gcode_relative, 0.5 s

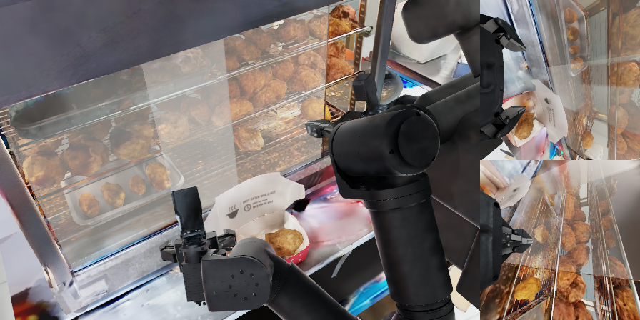R 331 77 257, 88 38 -27, 39 -92 -3, 0. L 257 432 168, 76 -31 -58, -36 -93 2, 107. Camera -325 627 851, 69 -37 -62, -52 -85 -7

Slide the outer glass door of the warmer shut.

T1 G91 G1 X-0.4 Y-79.9 Z0.1 A0.0 B0.0 C-0.3 S0.0
